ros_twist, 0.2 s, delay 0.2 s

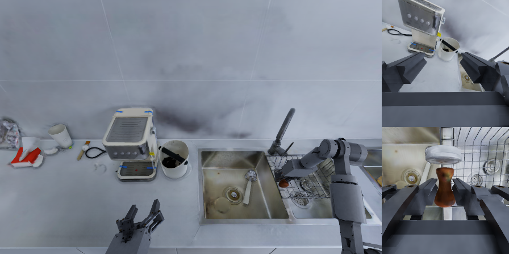R 570 -435 220, 26 -1 -96, -2 -100 0, 29. L 363 146 408, 91 -6 -40, 7 -95 31, 66. Base. Camera 105 2 992, 73 0 -68, 0 -100 0

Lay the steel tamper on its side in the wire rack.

right_twist: {linear: {x: 0.003, y: -0.009, z: 0.000}, angular: {x: 0.02, y: 0.02, z: 0.00}}
right_gripper: {position: 0.000}
left_twist: {linear: {x: 0.000, y: 0.000, z: 0.000}, angular: {x: 0.00, y: 0.00, z: 0.00}}
left_gripper: {position: 0.066}
cmd_vel: {linear: {x: 0.000, y: 0.000}, angular: {z: 0.00}}
